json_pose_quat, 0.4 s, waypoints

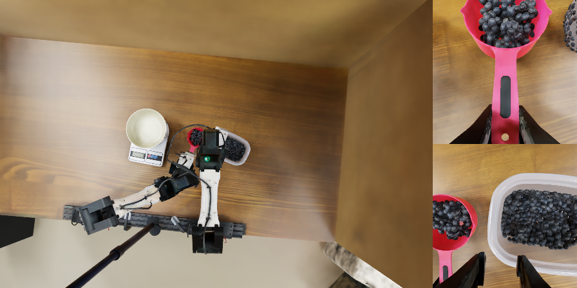R 343 -235 121, 27 -6 -96, -25 -97 -1, 26. L 286 -124 39, 64 -17 -75, -28 -96 -2, 20. Camera 271 -250 1342, 7 1 -100, 10 -99 0
{"right": {"position": [0.343, -0.235, 0.121], "rotation": [0.012, 0.982, -0.127, 0.137], "gripper": 0.026}, "left": {"position": [0.286, -0.124, 0.039], "rotation": [0.043, 0.926, -0.134, 0.352], "gripper": 0.020}}

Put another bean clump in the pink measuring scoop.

{"right": {"position": [0.342, -0.256, 0.124], "rotation": [0.032, 0.980, -0.127, 0.151], "gripper": 0.027}, "left": {"rotation": [0.043, 0.926, -0.133, 0.352], "gripper": 0.000}}
